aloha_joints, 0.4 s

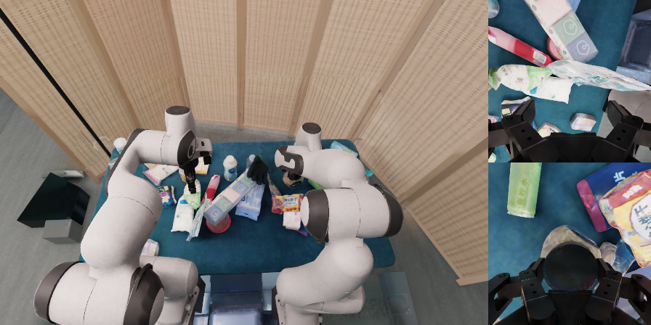R joints -3 8 5 -133 -2 141 83, 521 -229 155, 0 -1 -100, -83 56 -1, 60. L joints 1 -30 -6 -141 -5 100 25, 334 202 335, -21 -2 -98, -93 -30 20, 85. Camera -112 -15 1210, 53 3 -84, 8 -100 2
[0.010, -0.518, -0.107, -2.468, -0.089, 1.743, 0.429, 1.00, -0.052, 0.143, 0.090, -2.314, -0.030, 2.455, 1.441, 0.71]

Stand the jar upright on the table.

[0.026, -0.251, -0.232, -2.200, -0.345, 1.489, -0.224, 1.00, -0.067, -0.071, 0.083, -2.344, 0.008, 2.277, 1.412, 0.47]
